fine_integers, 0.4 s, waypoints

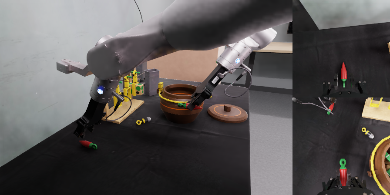R 406 139 121, 53 31 -79, 35 -93 -12, 16. L 664 302 59, 50 -3 -87, -5 -100 0, 30. Camera 275 695 364, 42 -83 -37, -90 -44 -2
40631,13897,12093,-27381,-4409,-8866,1617,66444,30203,5916,30209,-745,8033,2984

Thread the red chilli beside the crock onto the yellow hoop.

39276,9783,17736,-24277,-4505,-10214,0,66440,30203,5925,30219,-735,8033,3040
